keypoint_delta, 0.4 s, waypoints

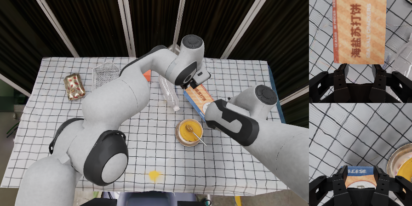R 318 770 228, -5 100 7, -84 0 -55, 50. L 195 770 410, 18 98 3, -82 17 -54, 46. Camera 855, 1 93 37, 100 -1 0

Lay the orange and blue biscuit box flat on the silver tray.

R480466501497500500505501506 L486467491509499495501501491
